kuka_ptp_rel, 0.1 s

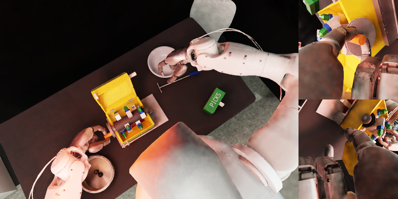R joints 76 -73 6 105 -74 21 -7, 413 -227 176, -21 46 -86, -96 8 28, 32, tips -54 -72 197, -51 -115 198, -28 -77 96, -8 -81 89, 10 -88 81. L joints 58 -70 19 112 -70 18 -16, 371 128 133, -30 -57 -76, 93 0 -37, 14, tips -49 81 192, -48 104 192, -29 79 95, -10 81 92, 9 87 81. Camera 188 45 1038, 22 -17 -96, -61 -79 0

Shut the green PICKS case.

R: PTP_REL {A1 0.95, A2 2.69, A3 0.20, A4 -1.91, A5 4.89, A6 -0.64, A7 -2.68}
R: GRIP(32.4)
L: GRIP(0.0)
